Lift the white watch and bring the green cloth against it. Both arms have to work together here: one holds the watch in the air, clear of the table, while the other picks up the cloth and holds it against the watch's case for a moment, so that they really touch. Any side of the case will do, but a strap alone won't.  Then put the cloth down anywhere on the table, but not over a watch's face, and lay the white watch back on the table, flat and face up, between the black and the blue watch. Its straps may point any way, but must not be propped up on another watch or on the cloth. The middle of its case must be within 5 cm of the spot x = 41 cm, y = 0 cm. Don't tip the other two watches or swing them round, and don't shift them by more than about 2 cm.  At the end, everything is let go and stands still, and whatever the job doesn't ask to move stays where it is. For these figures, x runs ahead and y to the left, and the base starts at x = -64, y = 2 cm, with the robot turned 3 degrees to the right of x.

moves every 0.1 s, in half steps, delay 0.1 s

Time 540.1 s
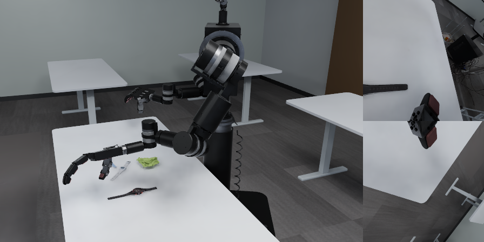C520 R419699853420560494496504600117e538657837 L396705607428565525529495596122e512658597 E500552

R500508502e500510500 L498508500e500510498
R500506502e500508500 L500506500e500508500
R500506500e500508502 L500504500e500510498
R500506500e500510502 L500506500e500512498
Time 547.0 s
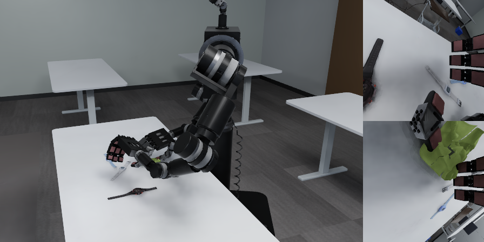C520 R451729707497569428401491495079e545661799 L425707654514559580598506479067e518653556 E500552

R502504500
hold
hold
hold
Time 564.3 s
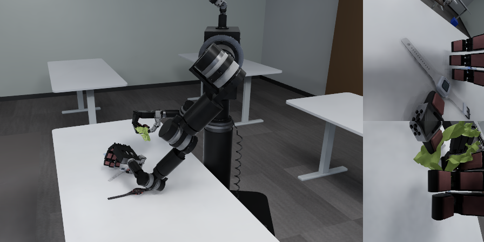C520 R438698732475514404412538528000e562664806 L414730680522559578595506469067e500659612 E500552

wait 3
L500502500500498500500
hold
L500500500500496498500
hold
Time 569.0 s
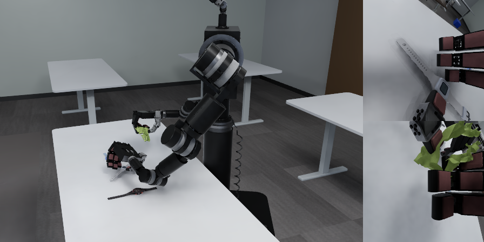C520 R438698732475514404412538528000e561663807 L414724680520559578596504472031e504660595 E500552

L504412501507498493500
Re494502513 L509412509514496486500
Re494502513 L514440516521492477500e499490462
L517466524528490468500e498496484
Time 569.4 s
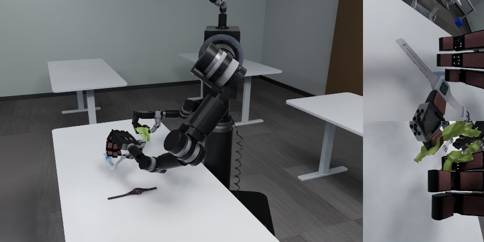C520 R438698732475514404412538528000e561663808 L415708682522551583597498475031e507659583 E500552

L521474528532492466500
L519476526532490466500
L519476528530490466500
L519474528530492466500
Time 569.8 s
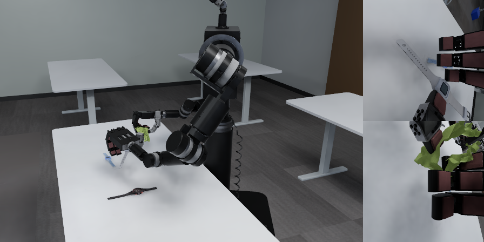C520 R438698732475514404412538528000e560663808 L419702687525522594595477480031e510660582 E500552

L519476528530492466500
L519476526530490468500
L519476528530490466500
L519476528530490466500
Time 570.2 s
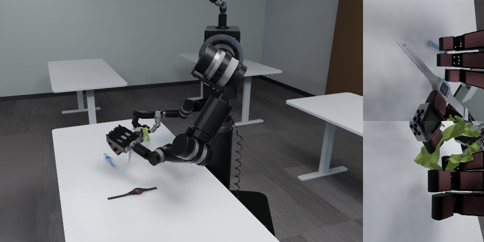C520 R438698732475514404412538528000e561663808 L424697694519489598587455478031e517662588 E500552

R506498501496502497500 L519474526532490466500
R512496503491506495500 L521476528532490466500
R525492503481512490500 L519474528530490466500
R537490504474516483500 L521474528530490464500
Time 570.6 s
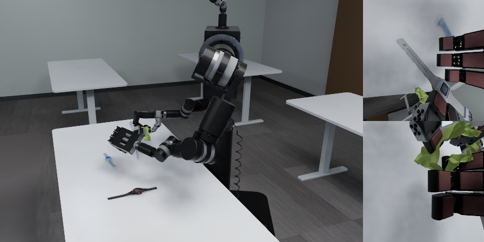C520 R441697732471507404415544529000e566662805 L428691700505463593574440471031e526664596 E500552

R541492505474518481500 L519476524530490468500
R539492507472520483500 L517478522529490470500
R529494505478514488500e540486481 L512486519518494480500
R520498502487508491500 L509490511512496486500
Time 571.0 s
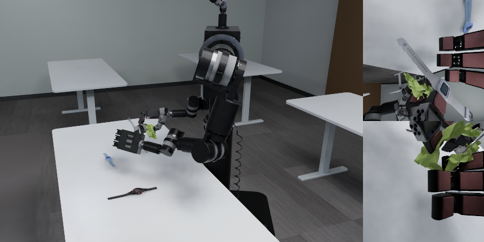C520 R448695733460494409425560529000e577659798 L432687705490446583563431463031e535665605 E500552

R508496501496504496500 L505494505507498493500
hold
hold
hold
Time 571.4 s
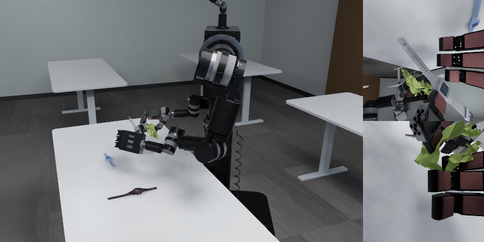C520 R449695733458492410427561529000e579658794 L432686705487444582561431462031e537665607 E500552

hold
R497496494504494498500
R494490487507490495500
R485482472511488491500
R477480456513484488500
R471482463505494493500
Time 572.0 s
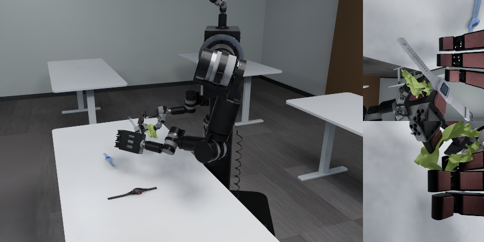C520 R448693728467502406427563527000e577654786 L432686705487444582561431462031e537665607 E500552

R476490471
R488496481
R493498491
R495500495
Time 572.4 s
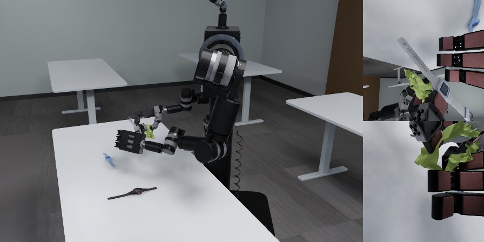C520 R444692723468504405428564527000e573650777 L432686705487444582561431462031e537665607 E500552

R495500495
R495498495
R495498495
R495500493
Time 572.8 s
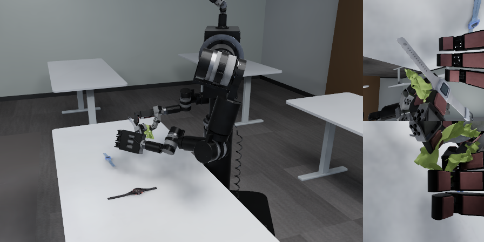C520 R443692722468504405428564527000e571650776 L432686705487444582561431462031e537665607 E500552

R495498493
R497498494
R497498494
R498498496
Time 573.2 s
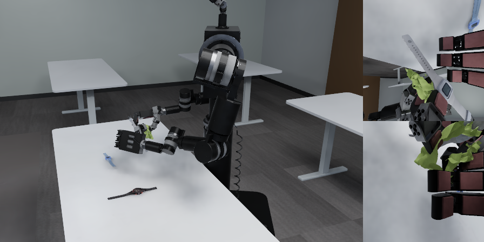C520 R442692720468504405428564527000e570649776 L432686705487444582561431462031e537665607 E500552

hold
hold
hold
hold
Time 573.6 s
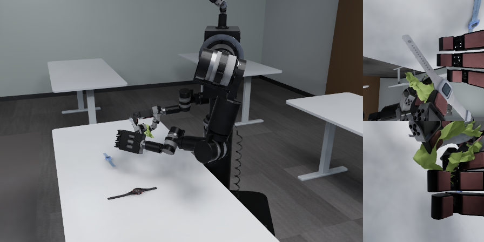C520 R442692720468504405428564527000e570649776 L432686705487444582561431462031e537665607 E500552

hold
hold
hold
hold
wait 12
